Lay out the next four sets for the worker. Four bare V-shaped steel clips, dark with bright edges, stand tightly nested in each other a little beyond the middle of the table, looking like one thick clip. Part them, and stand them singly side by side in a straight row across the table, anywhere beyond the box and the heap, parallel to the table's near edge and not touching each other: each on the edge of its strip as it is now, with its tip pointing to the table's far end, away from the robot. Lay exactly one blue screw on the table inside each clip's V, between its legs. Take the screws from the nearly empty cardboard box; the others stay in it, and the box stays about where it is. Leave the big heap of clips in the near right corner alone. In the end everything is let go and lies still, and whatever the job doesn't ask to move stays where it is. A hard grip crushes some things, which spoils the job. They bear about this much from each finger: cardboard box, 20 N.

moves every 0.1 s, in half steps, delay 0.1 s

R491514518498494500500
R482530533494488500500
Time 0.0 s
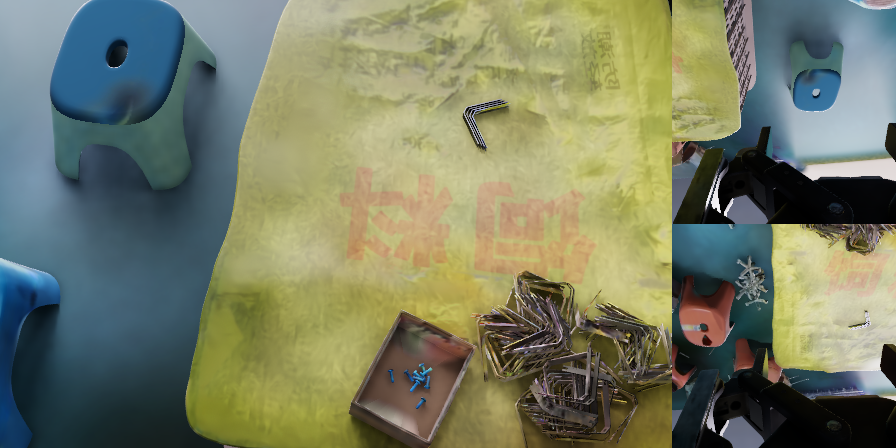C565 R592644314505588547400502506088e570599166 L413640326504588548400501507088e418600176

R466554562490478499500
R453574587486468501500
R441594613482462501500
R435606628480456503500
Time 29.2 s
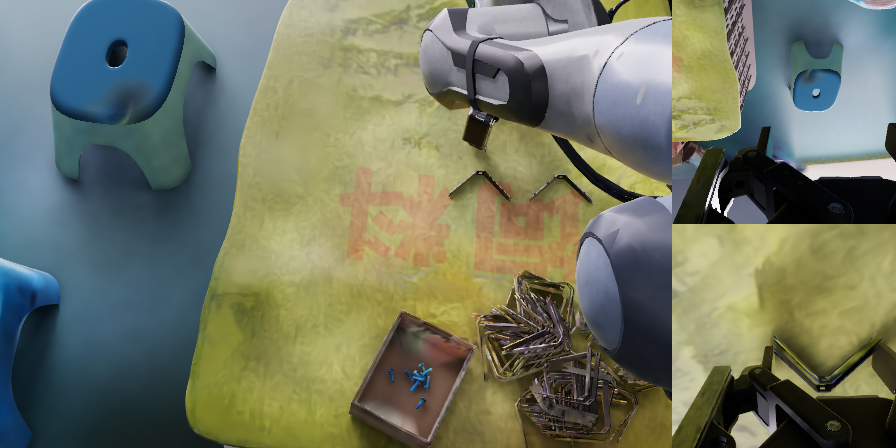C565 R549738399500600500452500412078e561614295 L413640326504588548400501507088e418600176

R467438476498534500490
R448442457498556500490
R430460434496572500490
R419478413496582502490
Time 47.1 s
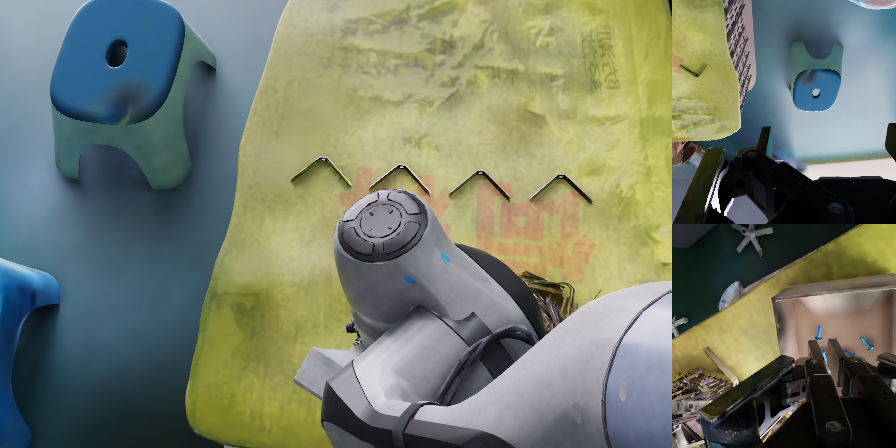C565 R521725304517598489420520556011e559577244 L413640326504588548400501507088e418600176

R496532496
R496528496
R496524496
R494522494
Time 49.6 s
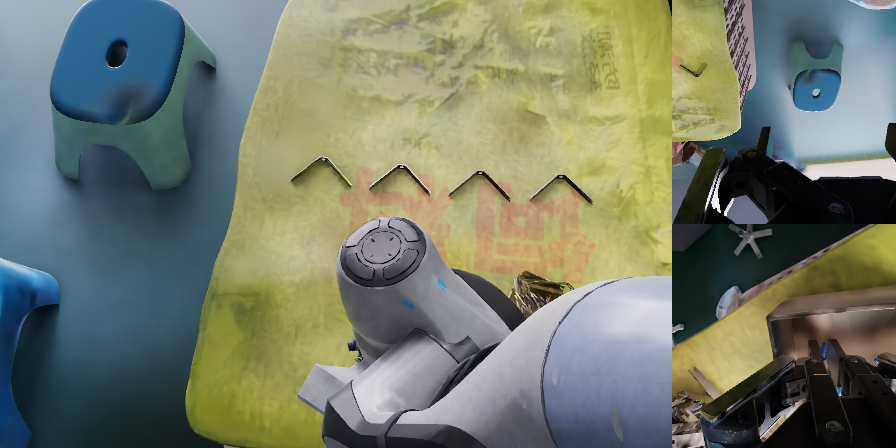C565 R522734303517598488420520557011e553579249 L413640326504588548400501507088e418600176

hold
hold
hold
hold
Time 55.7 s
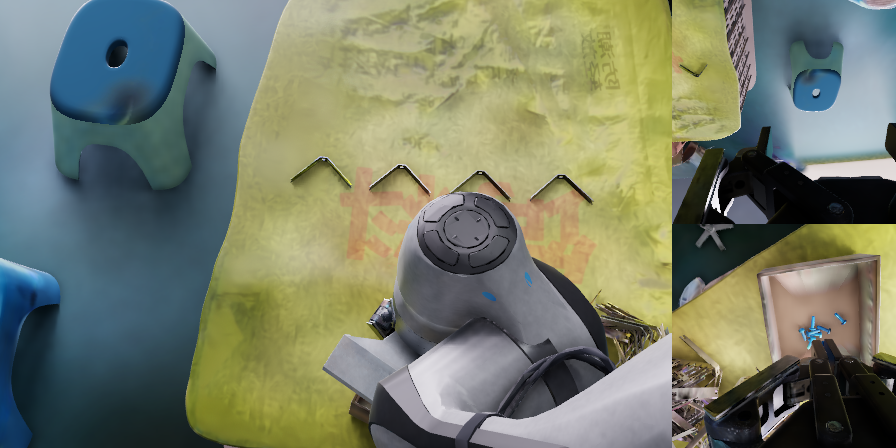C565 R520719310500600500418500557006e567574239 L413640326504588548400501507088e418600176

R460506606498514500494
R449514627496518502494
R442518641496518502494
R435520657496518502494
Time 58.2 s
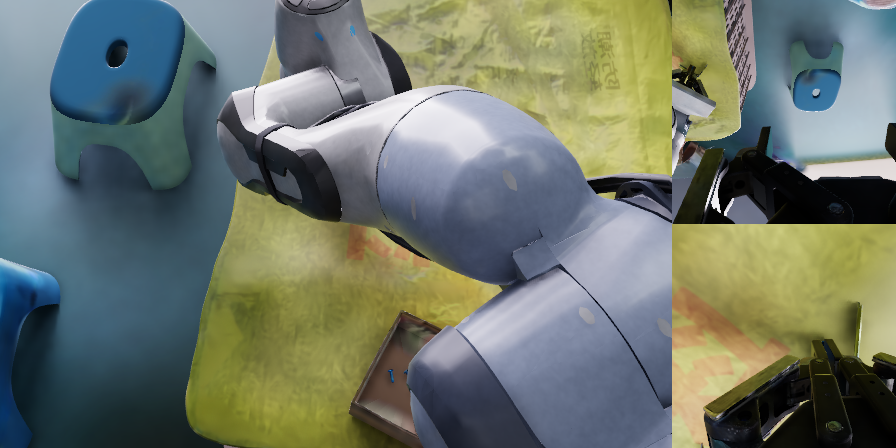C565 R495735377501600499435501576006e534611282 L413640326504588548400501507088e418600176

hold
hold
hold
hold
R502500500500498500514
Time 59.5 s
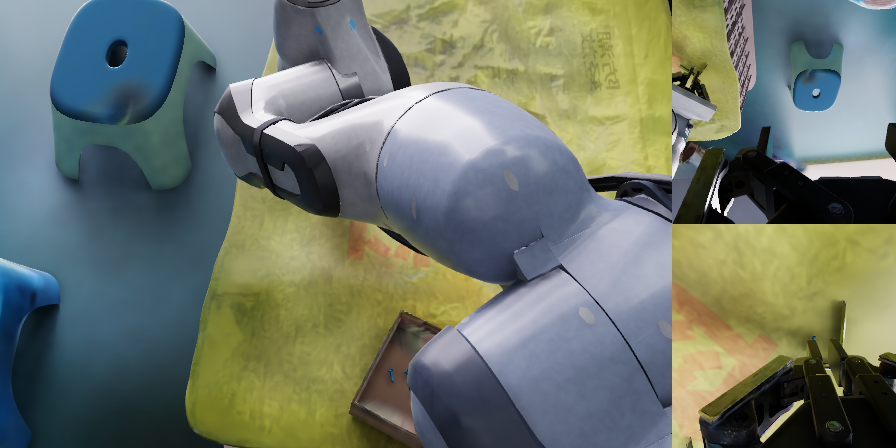C565 R493732379499600501431499572019e535610281 L413640326504588548400501507088e418600176

R539406412496418496500
R555436375496410494500
R565462351496406494500
R567478344500404496500
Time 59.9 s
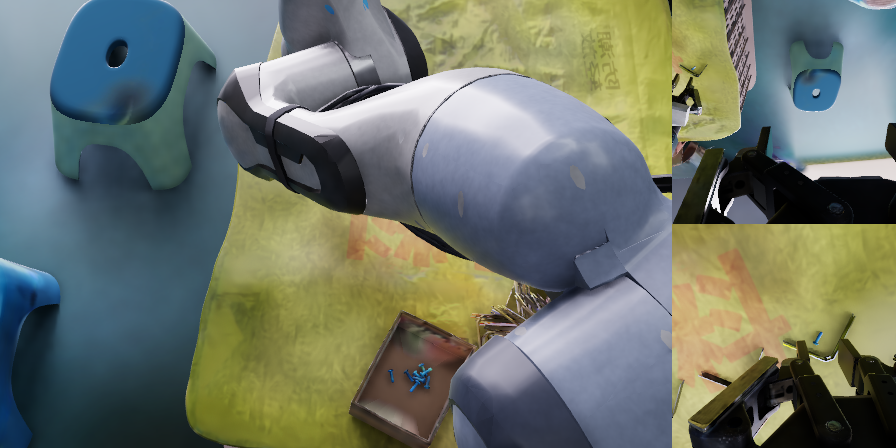C565 R495721372498600500408498539030e540600276 L413640326504588548400501507088e418600176

R567484344502402496500
R567484346502400496500
R567482348502400496500
R565480349504400496500
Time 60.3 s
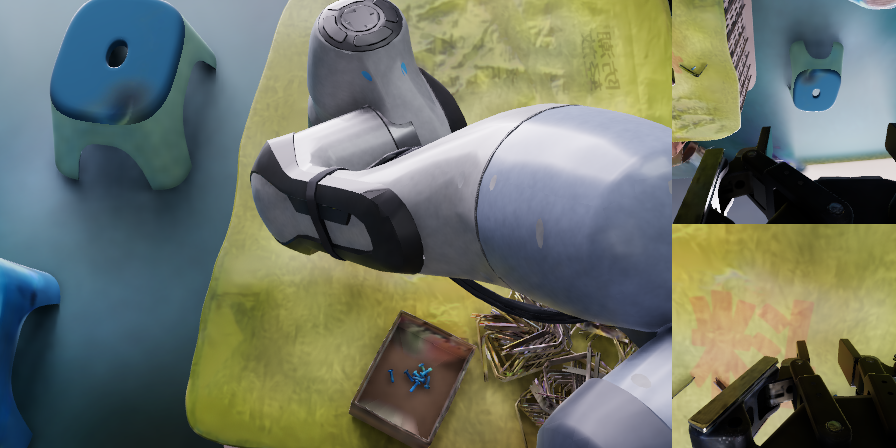C565 R502722354498600498401498489030e547590267 L413640326504588548400501507088e418600176

R567478352504402496500
R567478352504402496500
R567478354506400496500
R566478358506402496500
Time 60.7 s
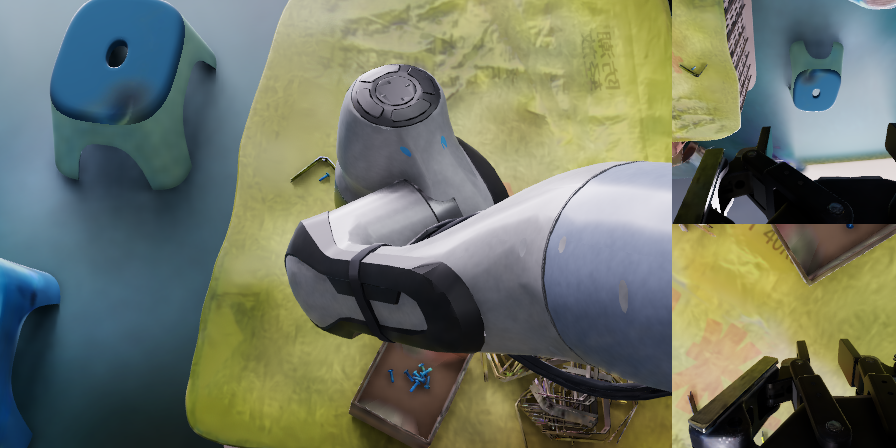C565 R508722335498600497418497442030e554582257 L413640326504588548400501507088e418600176

R564480361506404496500
R559480381506420496500
R552480399506434496500
R540482430506458496500
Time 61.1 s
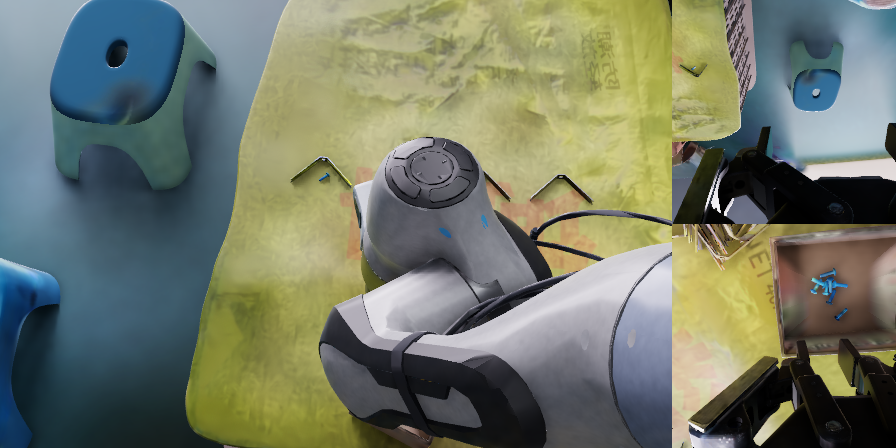C565 R515721319499600497452497412030e560577247 L413640326504588548400501507088e418600176

R529484456506476496500
R522486473506486498500
R517488481506492496500
R517488483504494496500
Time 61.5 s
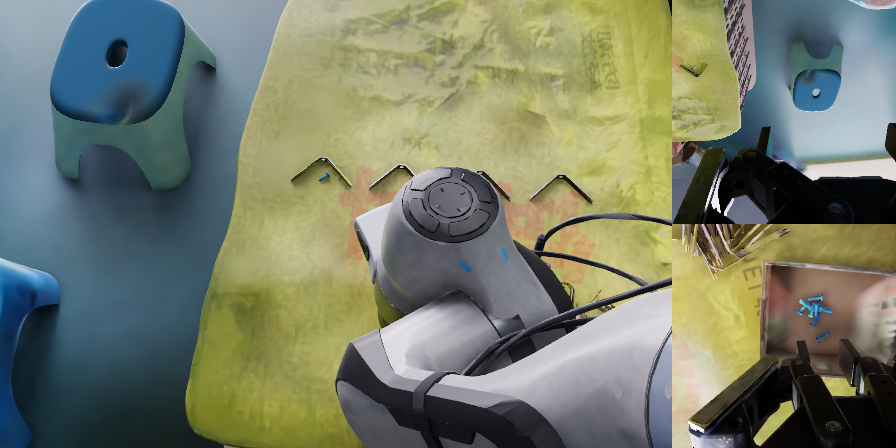C565 R517720314499600498463497407029e563575242 L413640326504588548400501507088e418600176

R517488483504494496500
R515488485504496498500
R513488489
R508492492
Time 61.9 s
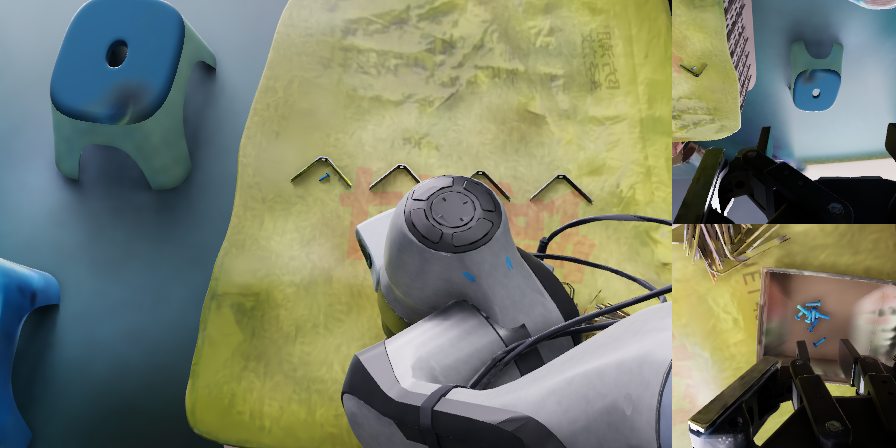C565 R518720312500600499465499406029e563575240 L413640326504588548400501507088e418600176

R504496498
hold
R498504504
R496504504
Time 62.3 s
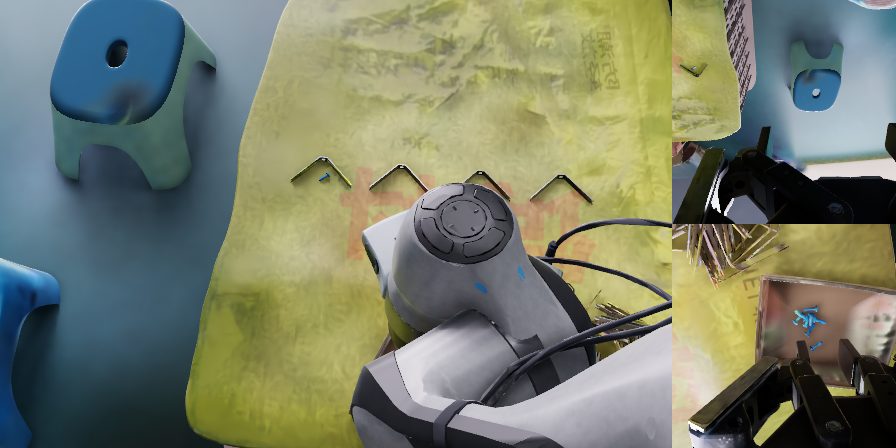C565 R519718311500600500466500406029e565574238 L413640326504588548400501507088e418600176

R496504504
R496504504
R496504504
R496504504
R496504504
R496504504
R506510500500500498486
R516516497500500498486
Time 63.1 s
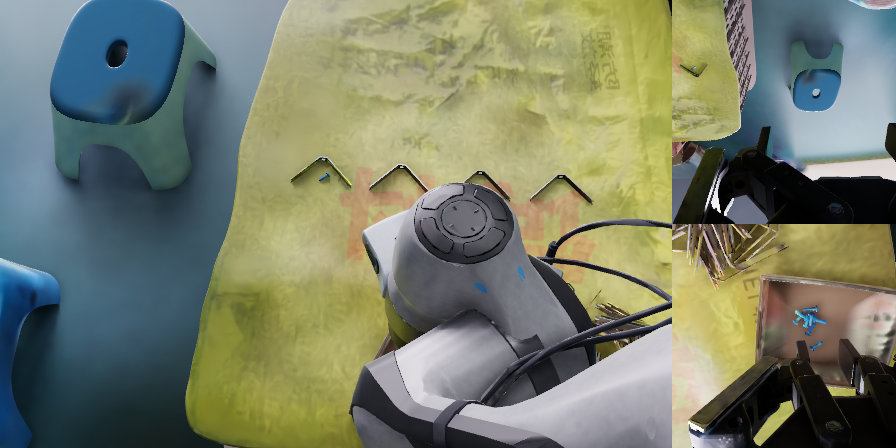C565 R519718311500600500465500406029e565574238 L413640326504588548400501507088e418600176

R524526493500500500487
R531534490
R529540488
R523544489
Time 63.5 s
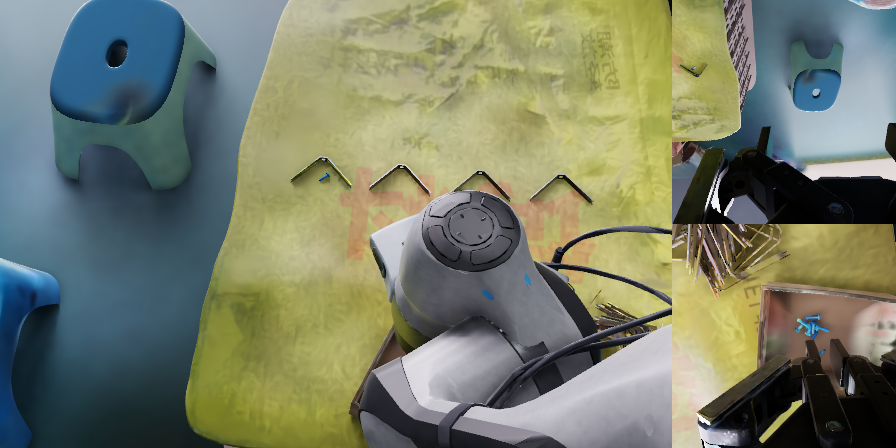C565 R521721311500600501464500407016e565575239 L413640326504588548400501507088e418600176

R516540495
R512538497
R510534499
R510530501
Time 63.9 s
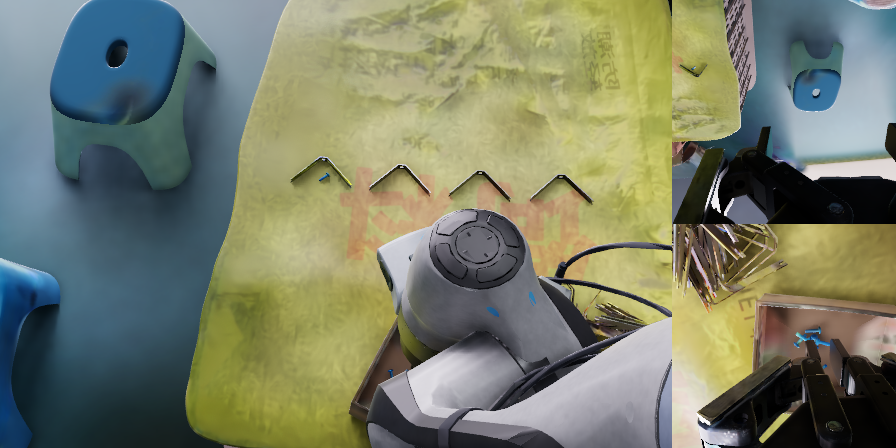C565 R523726310500600501464500407016e563575242 L413640326504588548400501507088e418600176

R510526501
R510522501
R510518501
R510516501
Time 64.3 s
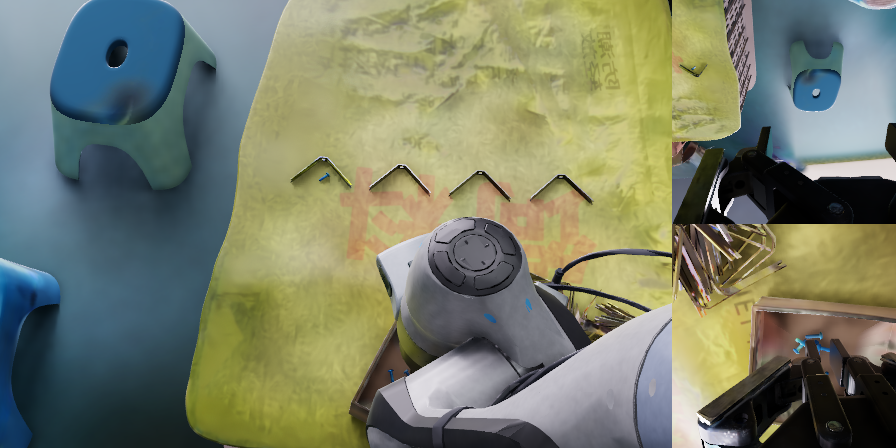C565 R523729309500600500464500407016e561576245 L413640326504588548400501507088e418600176

R510516503
R510518503
R510518503
R510518503
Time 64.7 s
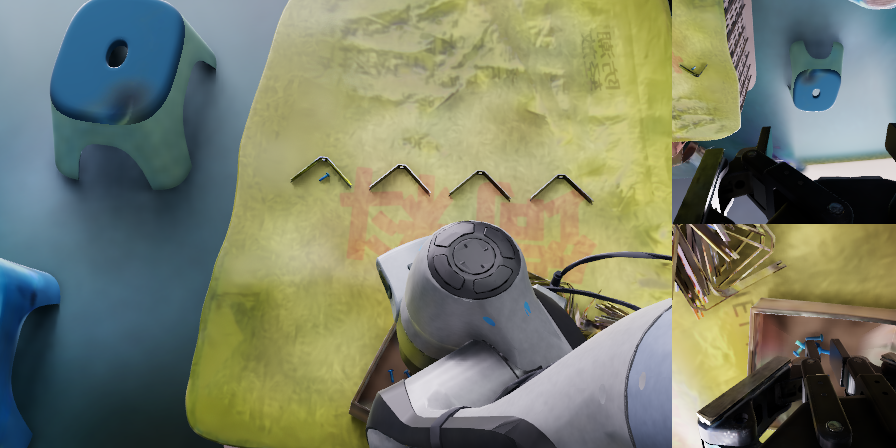C565 R523730309499600500464500407016e561577246 L413640326504588548400501507088e418600176

R510518503
R510516503
R510512503
R510510503
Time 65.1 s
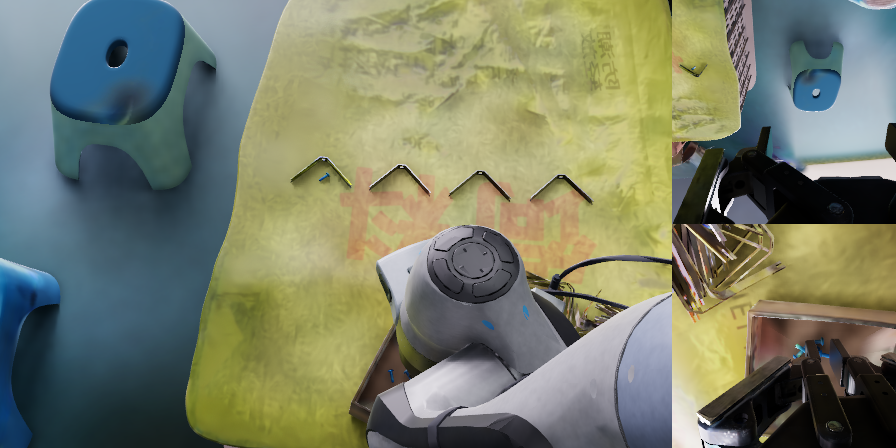C565 R523732309499600500464500407016e560577248 L413640326504588548400501507088e418600176

R510508503
R510508503
R510508503
R510508503
R510508503
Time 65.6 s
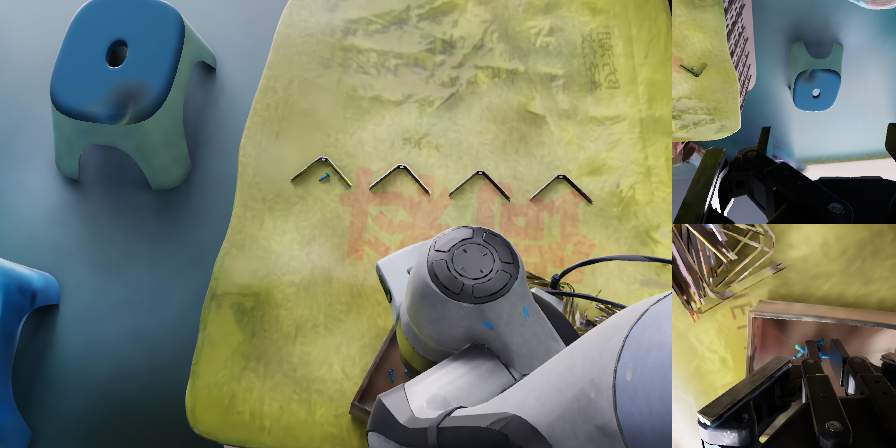C565 R523732309499600500465500407016e560577248 L413640326504588548400501507088e418600176

R508506500
R506506500
R504506498
R504506498
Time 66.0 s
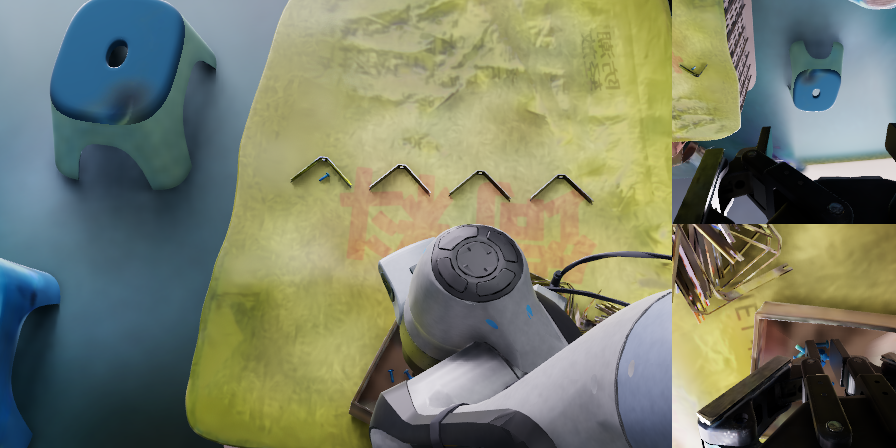C565 R523732310499600501466500406016e560577248 L413640326504588548400501507088e418600176

R504506498
R504506498
R504506498
R502506496
R502506496
R502506496
R502506496
R502506496
R498488498500506502500
R494470500502510506500
R474468504505520514508
R451468509509528525508
R439474509510528527508
R434486500511524525500
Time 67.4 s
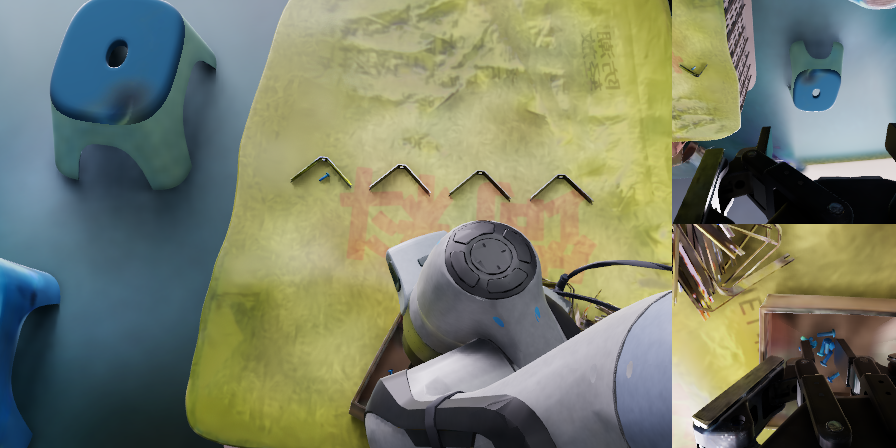C565 R521731312493600503458500409023e560578248 L413640326504588548400501507088e418600176

R446494493507516516500
R461502488503510510500
R473504488502506506500
R476502491502504504500
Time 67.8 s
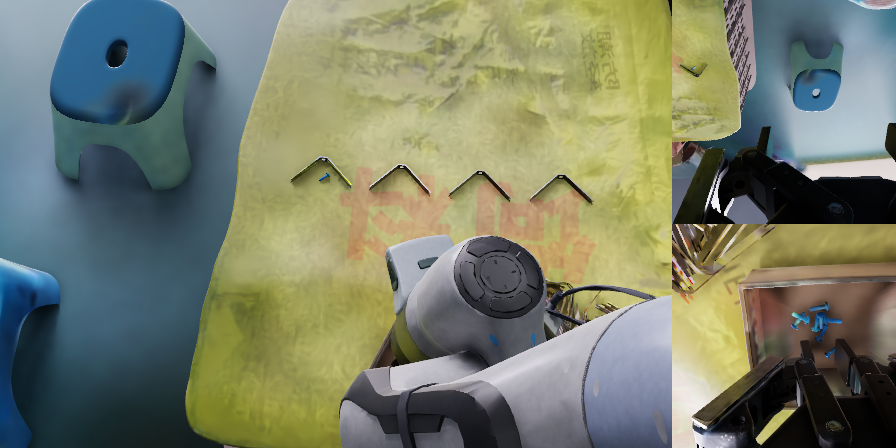C565 R516732313487599508451500413024e558578249 L413640326504588548400501507088e418600176

R476496493
R476490493
R474486493500502506500
R474484493500502506500
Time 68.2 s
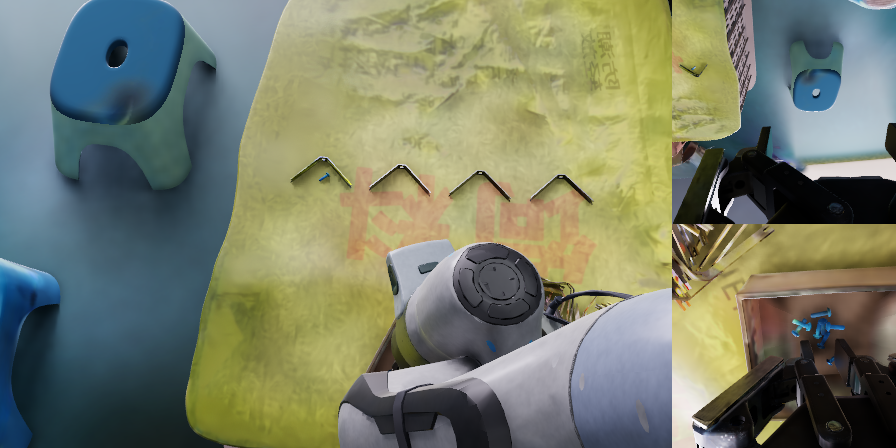C565 R517734313487599508451501413024e556579251 L413640326504588548400501507088e418600176

R474484493500502506500
R476486493
R484486495
R492488498
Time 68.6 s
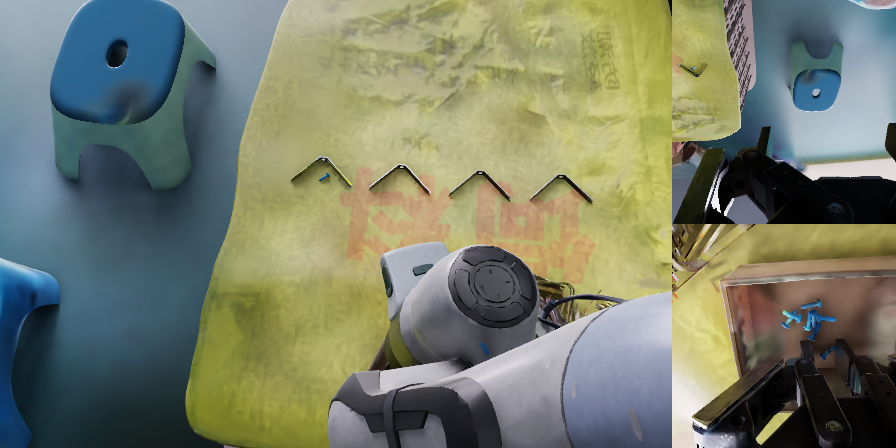C565 R514733312486599508450500413024e556579250 L413640326504588548400501507088e418600176

R498490498
R502490498
R502490498
R502492496
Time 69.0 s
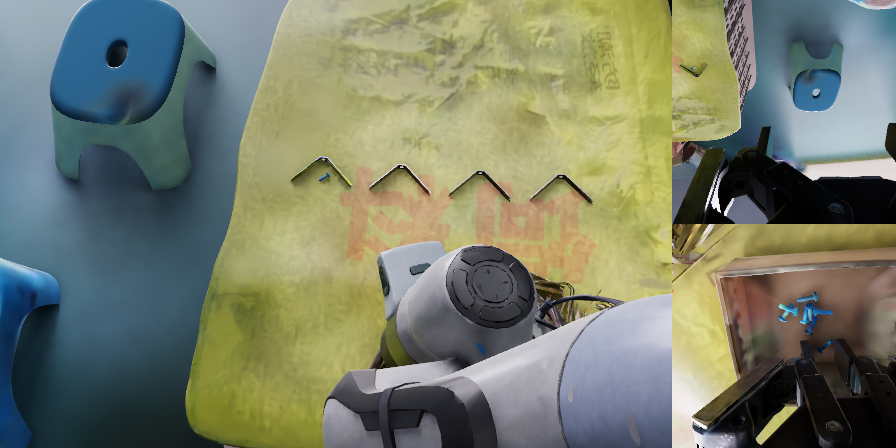C565 R513733313485598509450500413024e556579250 L413640326504588548400501507088e418600176

R504496494
R504498494
R506500494
R506502494
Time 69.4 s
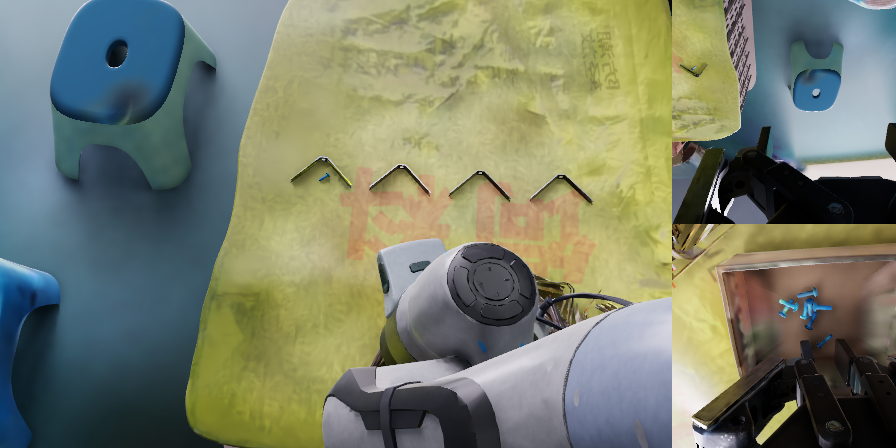C565 R513732313484598509450500413024e556578249 L413640326504588548400501507088e418600176

R506502496
R504502498
hold
hold
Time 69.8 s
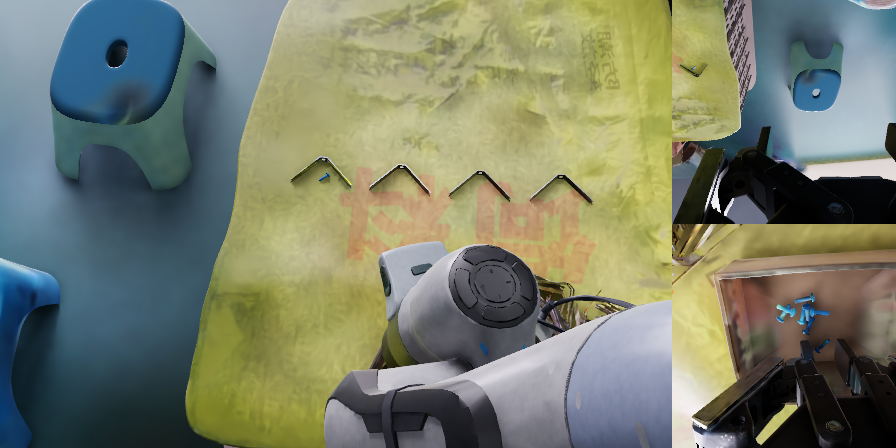C565 R513732312485598508450499413024e557578249 L413640326504588548400501507088e418600176

hold
R498500502
R496504502
R496506502
R496510502
R494510502
R494512502
R494514502
R494516502
R494516502
R494516502
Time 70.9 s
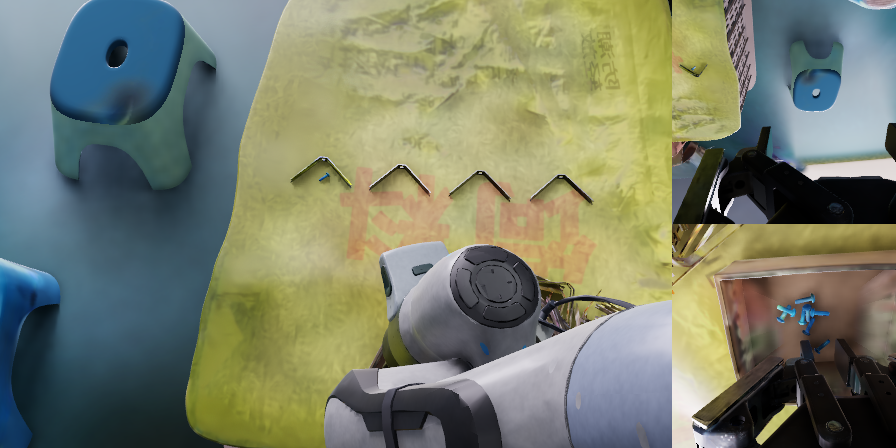C565 R513732312485598508450499413024e557578249 L413640326504588548400501507088e418600176

R494516504
R494516504
R494516504
R496516504
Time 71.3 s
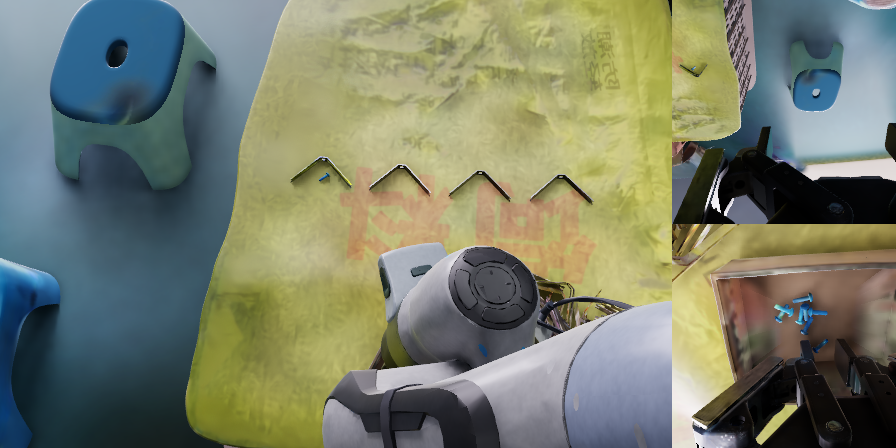C565 R513732312484598508450499413024e556578249 L413640326504588548400501507088e418600176

R498514506
R498508506
R498502508
R496500508
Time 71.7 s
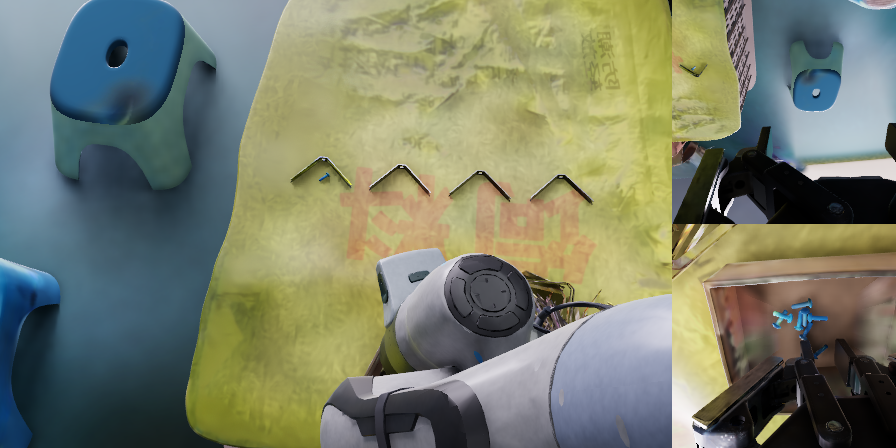C565 R513734311485599508450500413024e555579251 L413640326504588548400501507088e418600176

R498500506
R498500504
hold
hold
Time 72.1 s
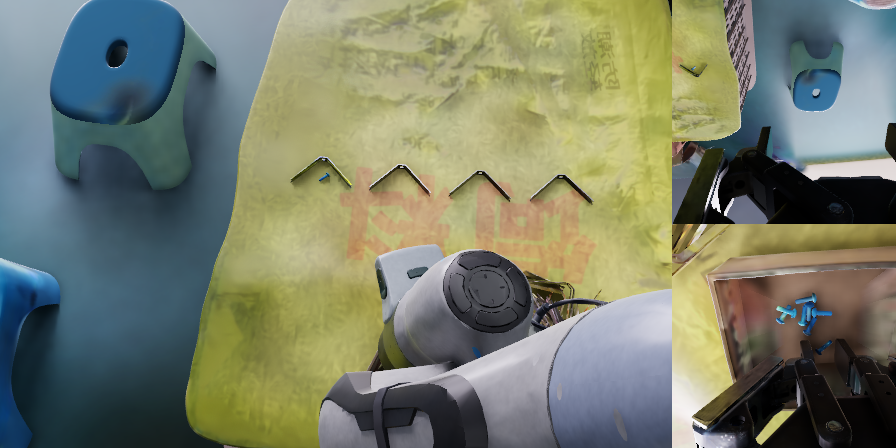C565 R513734312485598509450500413024e555579251 L413640326504588548400501507088e418600176

hold
hold
R500500498500500500476
R500500498500500500476
R500500498500500500477
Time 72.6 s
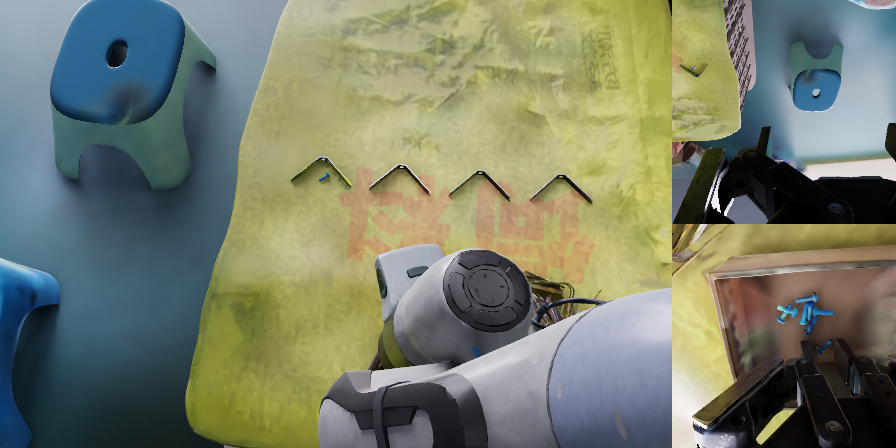C565 R513734313485598509450500414017e555580252 L413640326504588548400501507088e418600176

R500500496500500500489
R500500496500500498489
R500500496500500498489
R502486496
R504474494
R511450491494500492490
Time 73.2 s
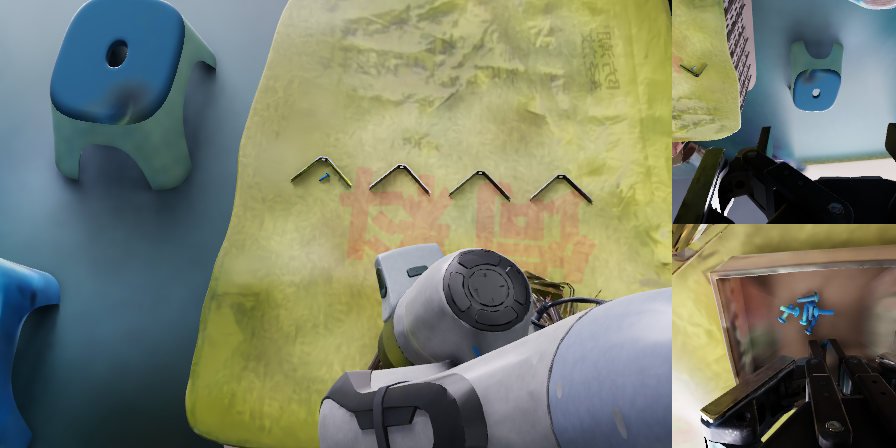C565 R513734313485598509450500413011e555579251 L413640326504588548400501507088e418600176

R515426489491502485490
R519404489487504479490
R521392491488504473490
R516412493493504480490
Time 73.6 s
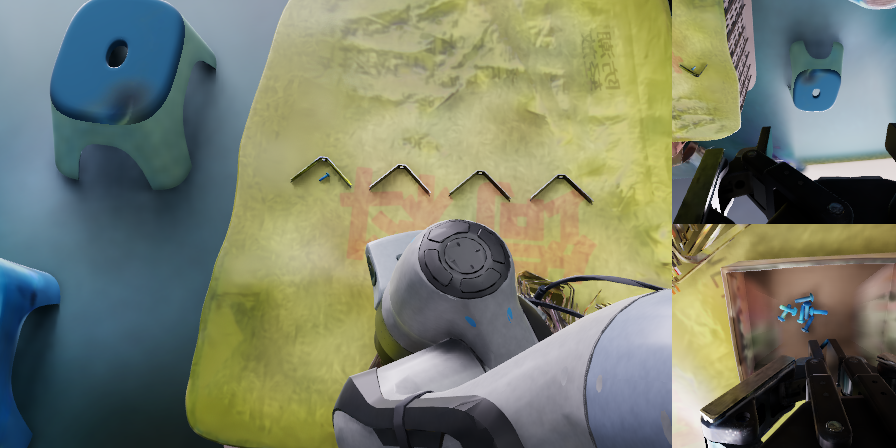C565 R514728311493600501451498413011e558577247 L413640326504588548400501507088e418600176

R512438497499504488490
R512466497502502494490
R512482497502502496490
R512484497504502496490
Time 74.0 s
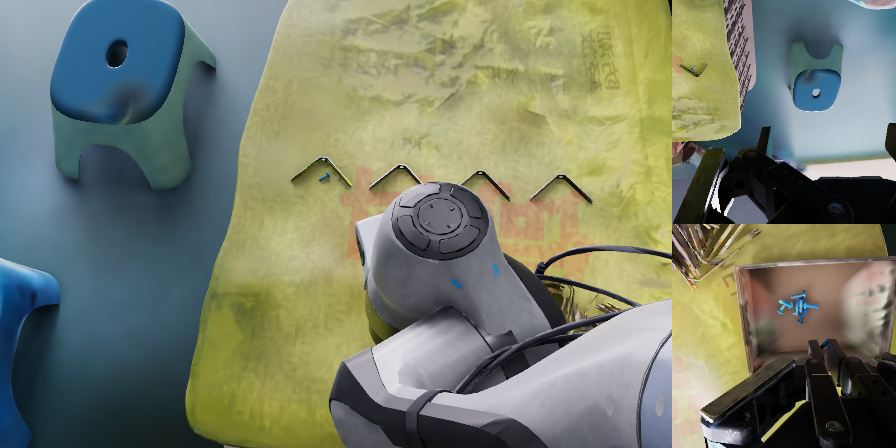C565 R514721311498600498451498413011e562575241 L413640326504588548400501507088e418600176

R510484497504502496490
R508484496
R506486494
R504488494
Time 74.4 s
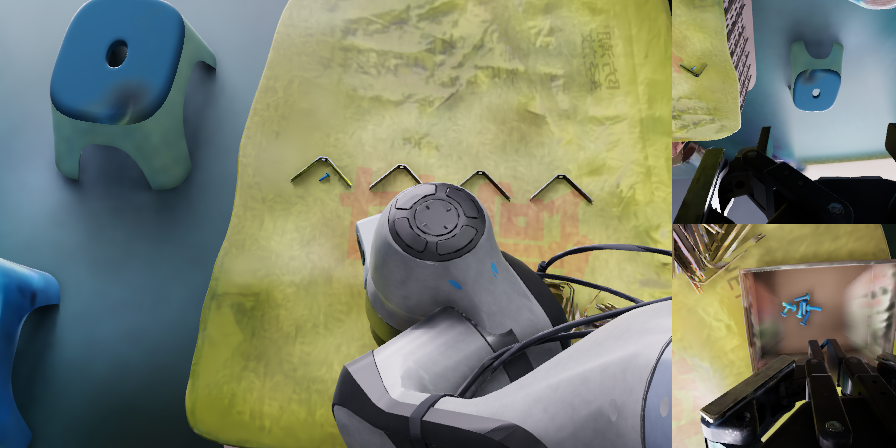C565 R515720311500600499450499413011e563575241 L413640326504588548400501507088e418600176

R504492494
R504496496
hold
hold
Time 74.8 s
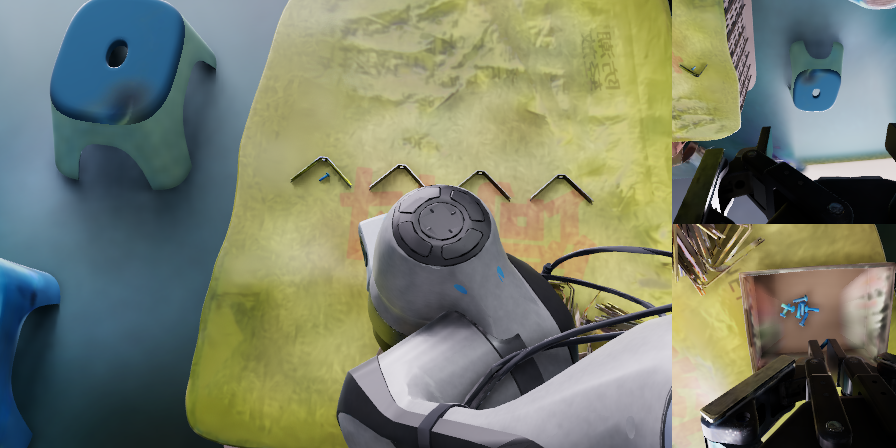C565 R516719311500600500450500414011e564575239 L413640326504588548400501507088e418600176

R500504502
R498504502
R498504502
R498504502
R498504502
R498504502
R498504502
R498504530500504500490
R499504556500508500490
R499506590500514500490
R499510614498516498490
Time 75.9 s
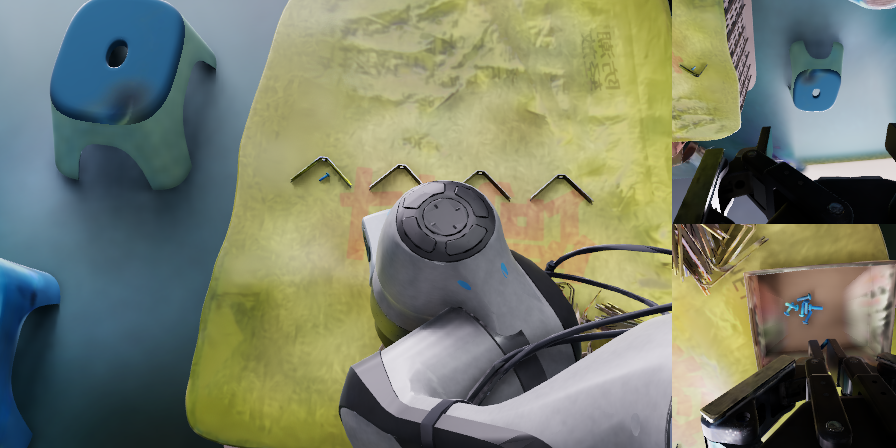C565 R516718313499600501448500415011e564575240 L413640326504588548400501507088e418600176

R502516636496520498490
R501522650496522498490
R500526666494524498490
R498528676494526498490
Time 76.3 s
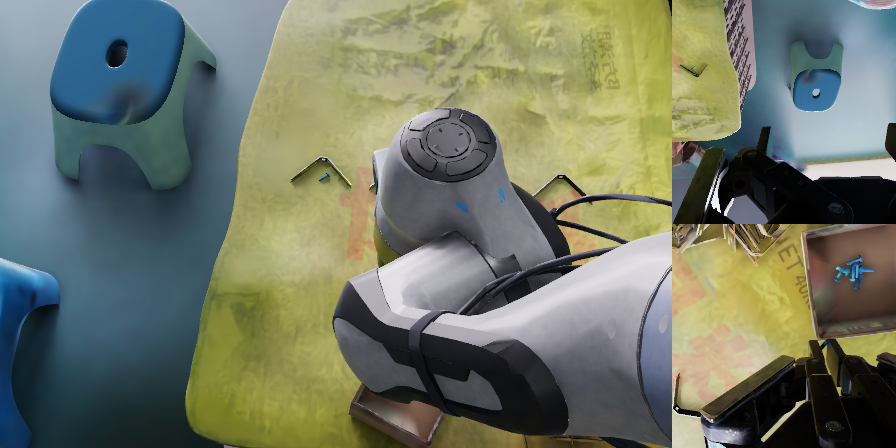C565 R517717330499600502440501420011e560578249 L413640326504588548400501507088e418600176

R496528678494526498490
R492528676496526500490
R491532662496524500490
R489536650494524502490
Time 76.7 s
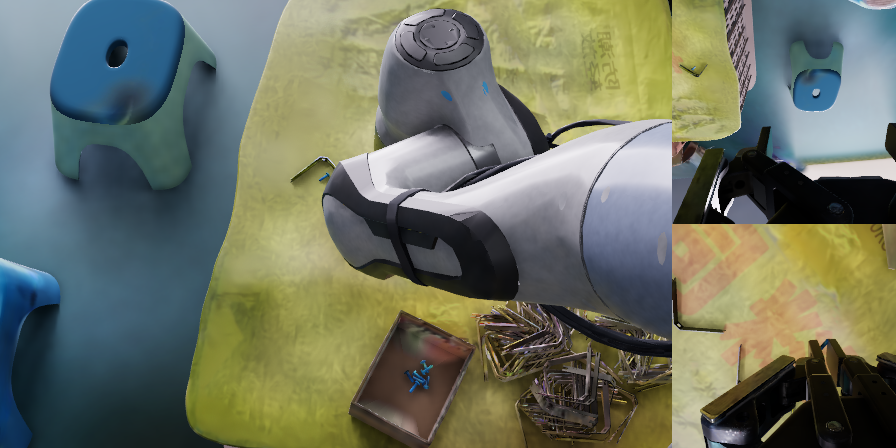C565 R518717354501600502430502428011e555585263 L413640326504588548400501507088e418600176

R489554624494520504490
R486570601494518504490
R486584567494512506490
R484590541494508506490
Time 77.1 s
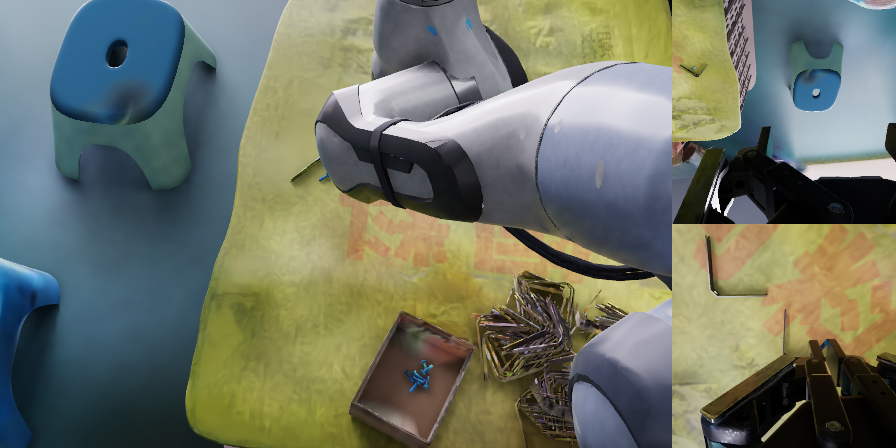C565 R519722371503600502424504435011e551594275 L413640326504588548400501507088e418600176

R483580523496506508490
R483568517498504508490
R483550515498504508490
R483538513497504510490
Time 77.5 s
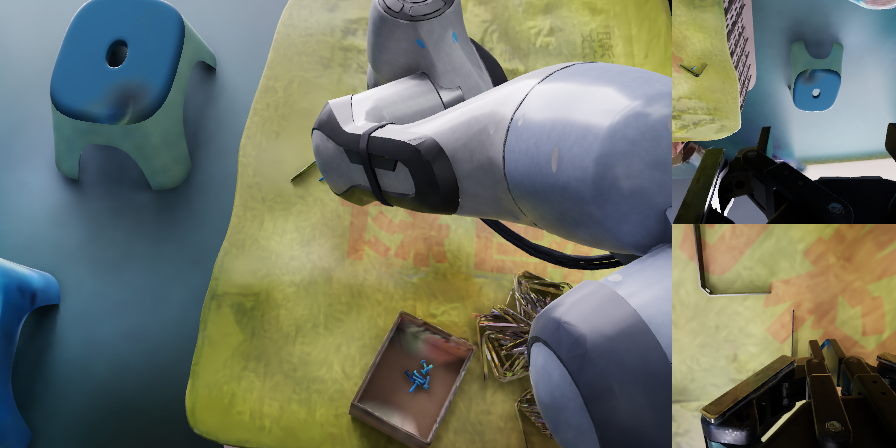C565 R519732373504600500424503436010e549600281 L413640326504588548400501507088e418600176

R483526513499504510490
R483520513499504510490
R483518511499504510490
R485518509497504510490
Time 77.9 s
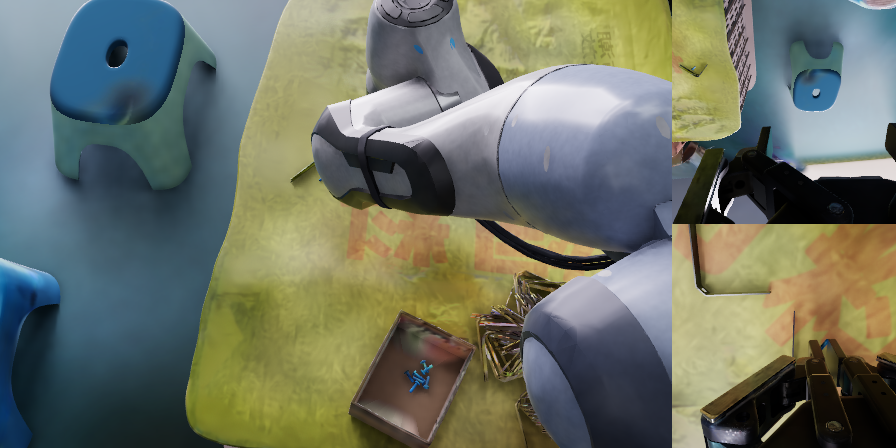C565 R519734374504600501424504436010e548601282 L413640326504588548400501507088e418600176

R485518509497504510490
R485518509497504510490
R487516509498502508490
R491514510
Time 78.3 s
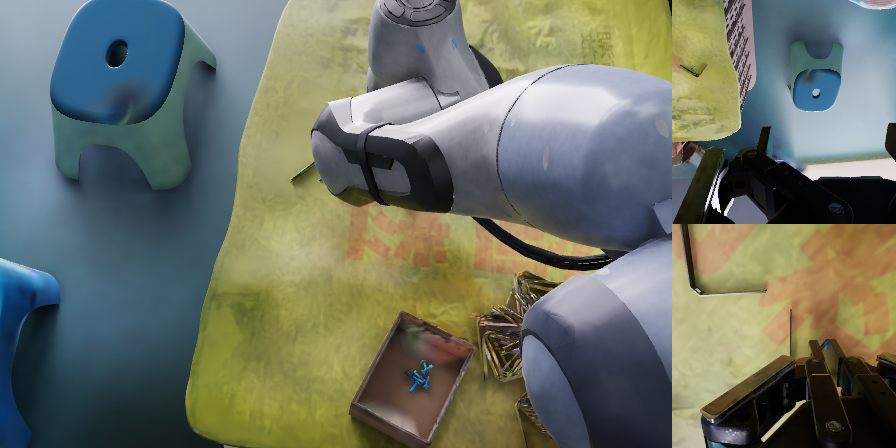C565 R518735374502600500422502437010e549602282 L413640326504588548400501507088e418600176

R494508506
R496502504
hold
hold
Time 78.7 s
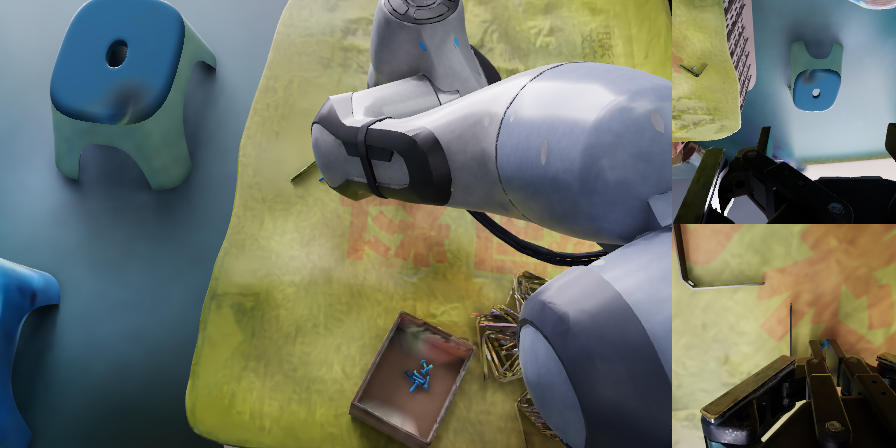C565 R517736375500600499422500437010e549603284 L413640326504588548400501507088e418600176

hold
hold
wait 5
R502500496500500500514
R502500496500500500507
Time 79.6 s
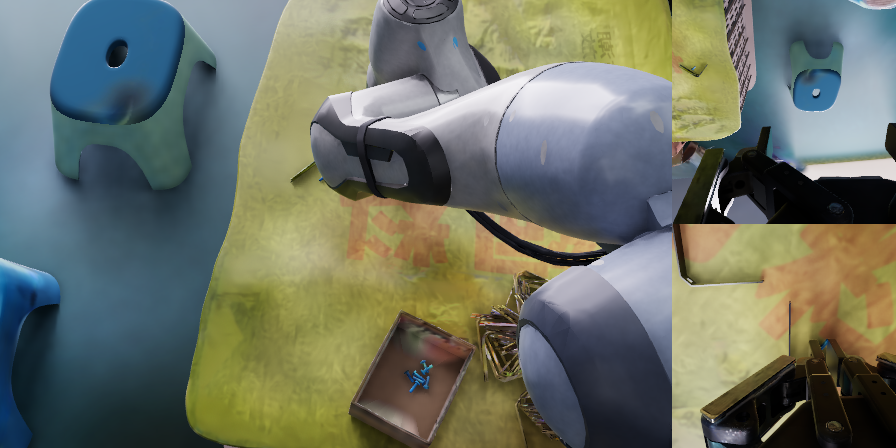C565 R517736375500600499422499437010e549603284 L413640326504588548400501507088e418600176

R502500496500500500507
hold
R502482496
R502464496
R502428494500514498513
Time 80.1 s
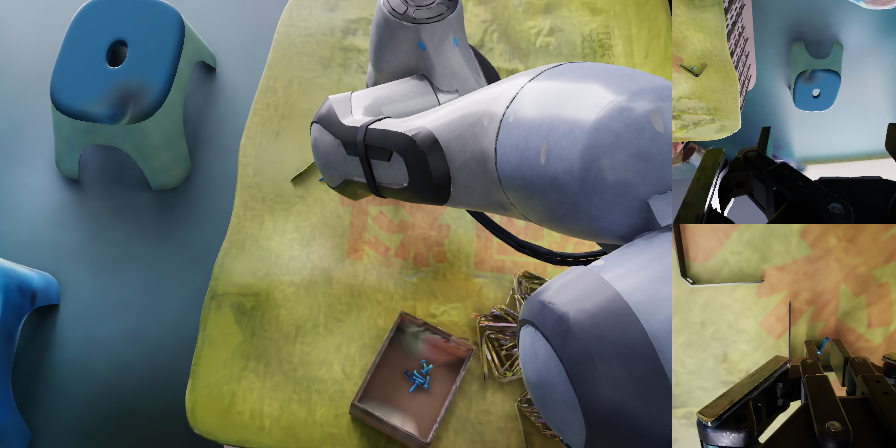C565 R517736375500600499422500437017e549603283 L413640326504588548400501507088e418600176

R503396488500528498513
R507390442500552496512
R510400396500568496500
R513434346500578494500
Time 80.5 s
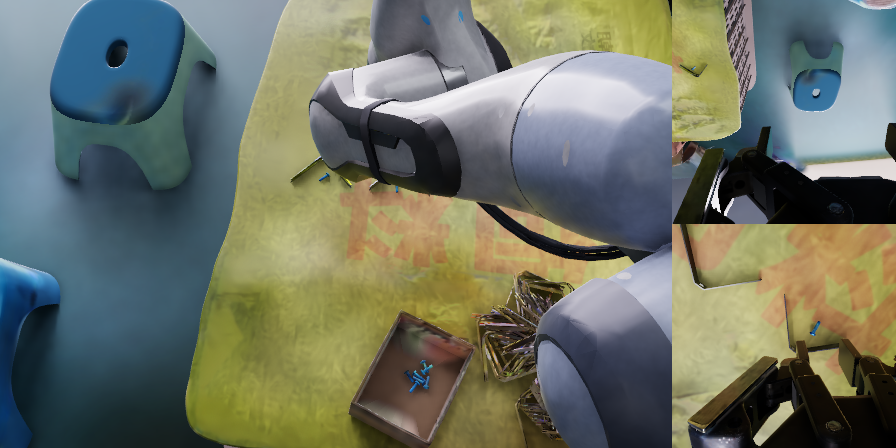C565 R516726375500600500414500449030e550598279 L413640326504588548400501507088e418600176

R517462315500582494500
R519478305502584494500
R525486305504586494500
R529486309504584492500
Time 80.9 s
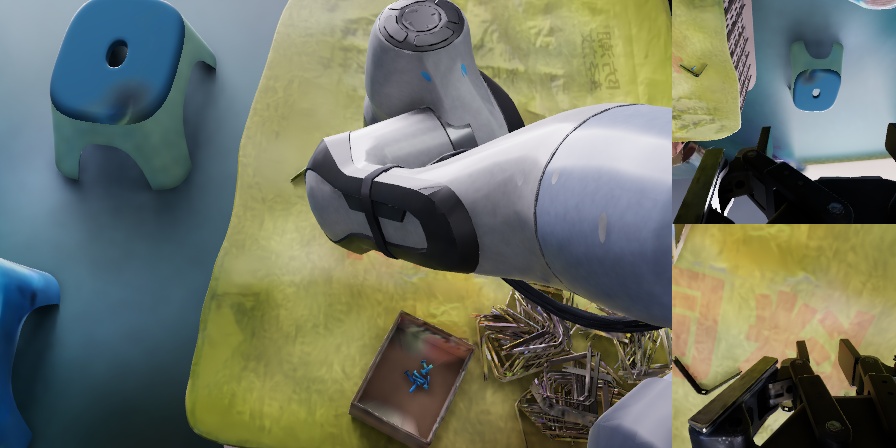C565 R516721351501600498401501488030e552586264 L413640326504588548400501507088e418600176

R531484315504582492500
R528480335504574494500
R524480353506566494500
R523480387506552496500
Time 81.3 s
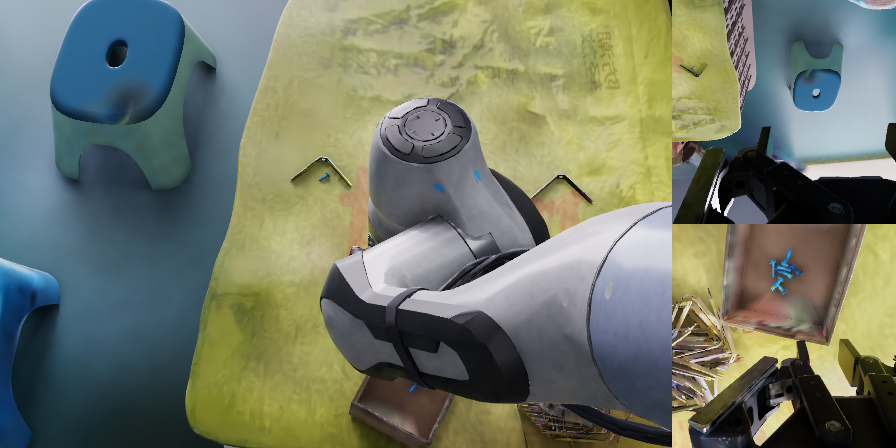C565 R518721325504600495405505530030e557579251 L413640326504588548400501507088e418600176

R517482411508542496500
R513482447508526496500
R508484472508514496500
R505484490508506498500
